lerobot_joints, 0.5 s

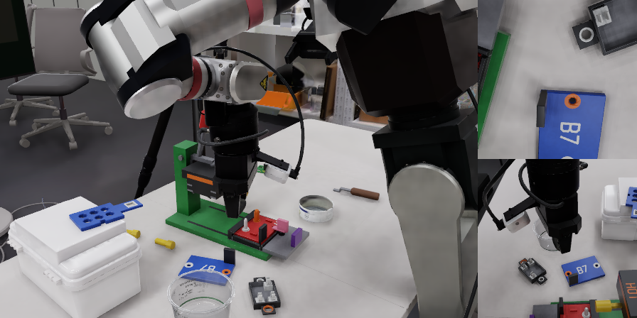R joints -10 -44 -15 -125 67 -90 30, 218 -145 384, -10 91 -40, 99 7 -8, 86. L joints -51 63 -73 -133 -135 -75 -20, 181 171 164, -1 -5 -100, -43 90 -4, 57. Camera -308 795 590, 56 -73 -39, -79 -61 0
{"right_j1.pos": -9.6, "right_j2.pos": -44.4, "right_j3.pos": -15.4, "right_j4.pos": -124.5, "right_j5.pos": 66.7, "right_j6.pos": -89.8, "right_j7.pos": 29.7, "right_grip.pos": 100, "left_j1.pos": -51.4, "left_j2.pos": 62.9, "left_j3.pos": -73.2, "left_j4.pos": -132.6, "left_j5.pos": -135.5, "left_j6.pos": -75.1, "left_j7.pos": -20.0, "left_grip.pos": 66}

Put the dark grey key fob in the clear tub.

{"right_j1.pos": -9.6, "right_j2.pos": -44.4, "right_j3.pos": -15.4, "right_j4.pos": -124.5, "right_j5.pos": 66.7, "right_j6.pos": -89.8, "right_j7.pos": 29.7, "right_grip.pos": 100, "left_j1.pos": -23.5, "left_j2.pos": 72.1, "left_j3.pos": -57.2, "left_j4.pos": -124.8, "left_j5.pos": -141.2, "left_j6.pos": -60.1, "left_j7.pos": -6.4, "left_grip.pos": 53}
